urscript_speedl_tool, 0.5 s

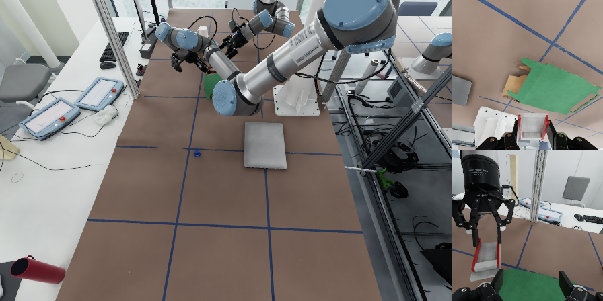R -43 757 1197, -81 58 -10, -17 -6 98, 88. L -107 772 1086, 55 79 26, -43 0 90, 48. Camera 1013, 0 82 58, 100 1 0

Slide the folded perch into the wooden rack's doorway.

speedl(in_tool([0.001, -0.006, -0.009, 0.03, 0.01, -0.01]), a=5) # right
rq_move(1) # right
speedl(in_tool([0.001, -0.001, 0.000, 0.00, 0.00, 0.00]), a=5) # left
rq_move(233) # left
